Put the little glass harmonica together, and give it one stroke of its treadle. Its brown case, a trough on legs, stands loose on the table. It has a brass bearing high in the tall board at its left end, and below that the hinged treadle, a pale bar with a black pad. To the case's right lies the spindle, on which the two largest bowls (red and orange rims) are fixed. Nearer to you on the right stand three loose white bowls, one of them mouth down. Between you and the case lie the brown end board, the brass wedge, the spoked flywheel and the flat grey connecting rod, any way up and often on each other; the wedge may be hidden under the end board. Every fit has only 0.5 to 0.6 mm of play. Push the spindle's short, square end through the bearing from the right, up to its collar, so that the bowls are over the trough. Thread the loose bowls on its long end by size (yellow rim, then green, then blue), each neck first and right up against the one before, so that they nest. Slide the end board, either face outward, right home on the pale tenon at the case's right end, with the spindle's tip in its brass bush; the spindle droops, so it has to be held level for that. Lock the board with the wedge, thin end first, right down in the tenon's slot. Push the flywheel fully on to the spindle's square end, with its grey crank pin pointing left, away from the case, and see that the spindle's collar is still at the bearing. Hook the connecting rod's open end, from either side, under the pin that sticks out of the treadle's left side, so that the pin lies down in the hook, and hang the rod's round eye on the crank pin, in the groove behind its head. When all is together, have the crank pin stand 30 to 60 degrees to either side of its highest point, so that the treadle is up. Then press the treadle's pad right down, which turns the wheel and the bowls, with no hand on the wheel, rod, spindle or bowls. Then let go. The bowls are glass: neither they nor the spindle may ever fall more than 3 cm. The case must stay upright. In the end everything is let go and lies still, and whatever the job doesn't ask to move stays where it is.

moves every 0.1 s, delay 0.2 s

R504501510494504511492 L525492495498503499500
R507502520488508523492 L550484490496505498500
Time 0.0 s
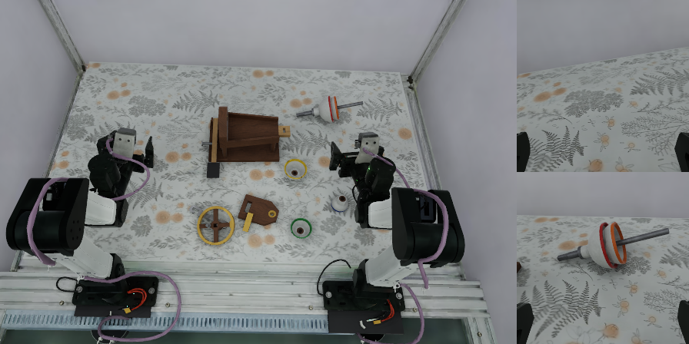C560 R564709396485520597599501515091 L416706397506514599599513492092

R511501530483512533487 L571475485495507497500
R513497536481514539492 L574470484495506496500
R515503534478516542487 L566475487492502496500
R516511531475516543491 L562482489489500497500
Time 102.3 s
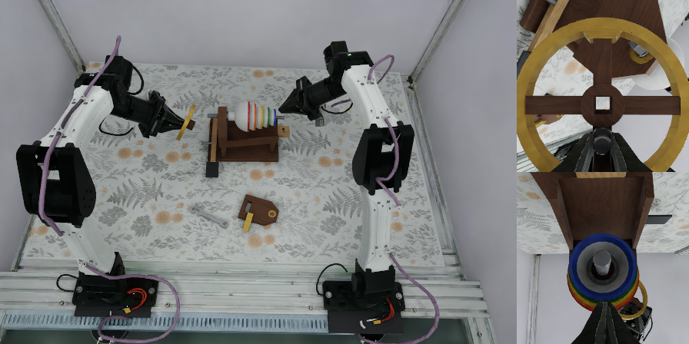C560 R514692409421561499503502400000 L454689395578561514540434564012

R501502502 L495483531470480479490
R500503501 L497484529471482479490
R500503501 L499484528472483480490
R500504500 L512484520480488482490
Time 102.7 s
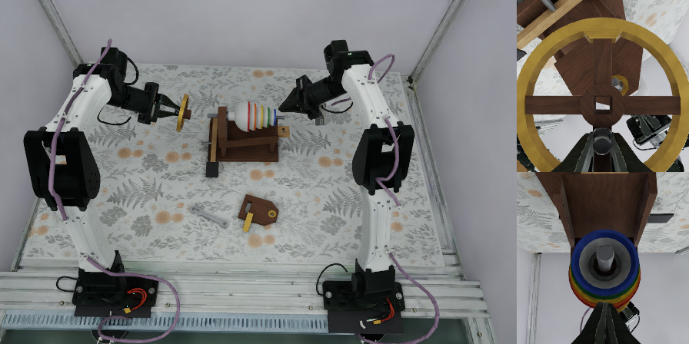C560 R514691410421561500503503400000 L451689405582556516516452586012

R501504500 L524482513486492485490
R500504500 L524481507494497488490
R500504500 L520482503498500490490
R500504500 L515484499500502491490
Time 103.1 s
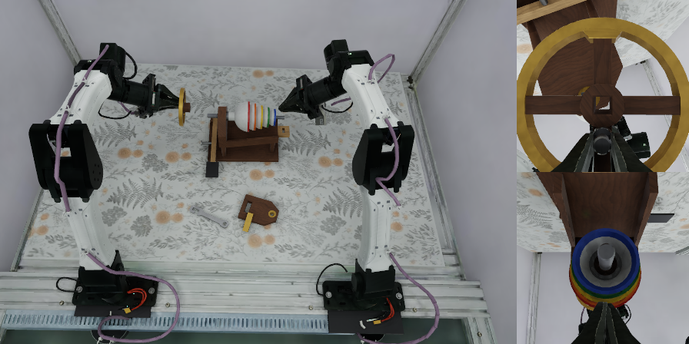C560 R514691410421561500503503400000 L452689411583552518499468595012

R501504500 L509485498501502492490
R501504500 L508485498502503492490
R500504500 L508485497503503492490
R500504500 L507485497503503493490
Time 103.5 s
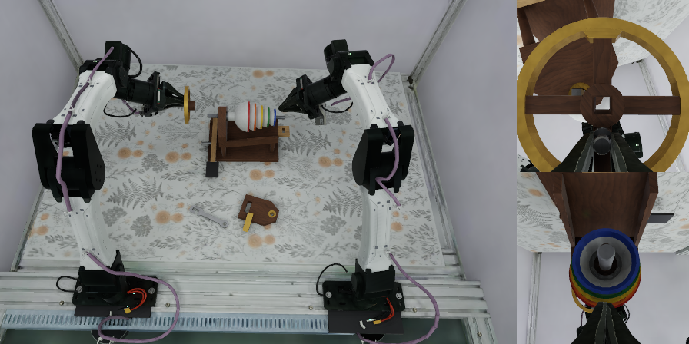C560 R514691410421561500503503400000 L454688412584551518498471596012

R500504500 L506488497503503495490
R501504500 L504489497502502497490
R501503500 L503492498502502498490
R500502500 L502493499
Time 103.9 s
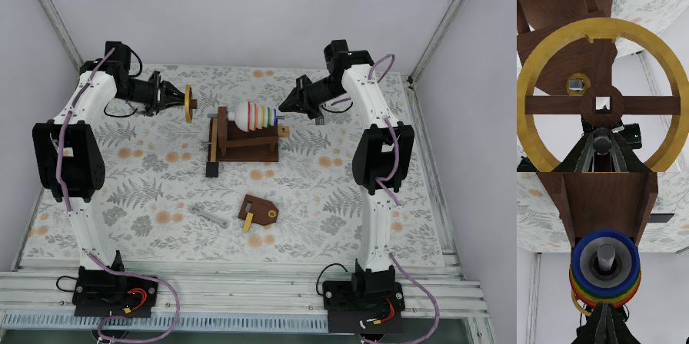C560 R514692410421561500503503400000 L455687411587546517498470595012

L501494499
L500495500
L500496500
L500496500
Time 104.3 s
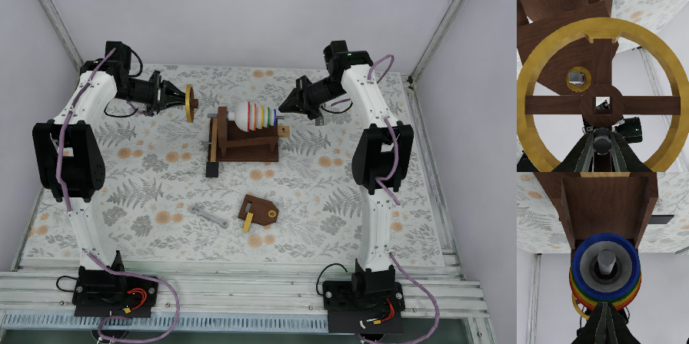C560 R514692410421561500503503400000 L456686411588545516498470595012

L500496500
L499497500
L499497500
hold
